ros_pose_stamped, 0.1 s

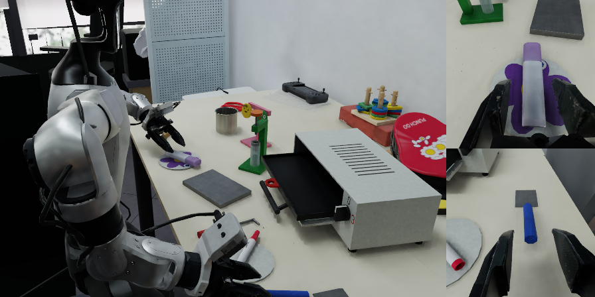R 189 -352 69, 90 -7 -43, -7 -100 1, 39. L 205 236 40, 46 -74 -49, -85 -53 0, 44. Camera -17 -776 510, 30 85 -42, 94 -33 0
right_pose: {position: {x: 0.1894, y: -0.3517, z: 0.0695}, orientation: {x: 0.846, y: -0.028, z: 0.533, w: 0.022}}
right_gripper: {position: 0.0391}
left_pose: {position: {x: 0.2052, y: 0.2364, z: 0.0397}, orientation: {x: 0.753, y: -0.420, z: 0.442, w: 0.247}}
left_gripper: {position: 0.0437}

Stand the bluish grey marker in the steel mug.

right_pose: {position: {x: 0.1895, y: -0.3518, z: 0.0695}, orientation: {x: 0.846, y: -0.028, z: 0.533, w: 0.023}}
right_gripper: {position: 0.0401}
left_pose: {position: {x: 0.2043, y: 0.2351, z: 0.0299}, orientation: {x: 0.755, y: -0.422, z: 0.438, w: 0.247}}
left_gripper: {position: 0.0435}
